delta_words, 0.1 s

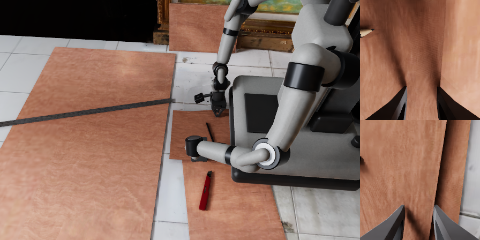R 181 1085 876, 2 98 -22, -1 22 98, 29. L 95 1083 637, 16 97 20, -3 20 -98, 30. Camera 1110, 0 79 61, 100 0 0

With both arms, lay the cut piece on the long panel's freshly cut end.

R right 6 tipaway 0 close 1 L right 14 down 1 away 5 tipaway 1 close 1
